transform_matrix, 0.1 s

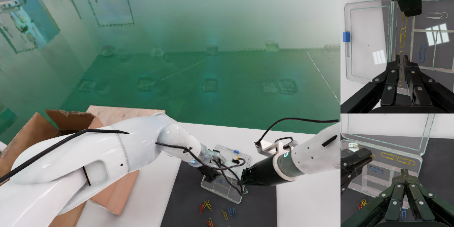R 485 -94 36, 10 30 -95, -4 -95 -31, 0. L 513 -21 28, 23 -34 -91, -94 15 -30, 7. Camera 225 20 713, 60 25 -76, 26 -96 -12
right matrix: 0.994 -0.044 0.095 0.485 -0.071 -0.951 0.300 -0.094 0.077 -0.306 -0.949 0.036; gripper: 0.000
left matrix: -0.241 -0.942 0.231 0.513 -0.927 0.154 -0.341 -0.021 0.286 -0.297 -0.911 0.028; gripper: 0.007

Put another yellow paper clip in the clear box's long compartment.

right matrix: 0.995 -0.045 0.089 0.482 -0.070 -0.953 0.296 -0.096 0.072 -0.300 -0.951 0.034
left matrix: -0.249 -0.941 0.230 0.513 -0.925 0.161 -0.343 -0.023 0.286 -0.298 -0.911 0.024; gripper: 0.019
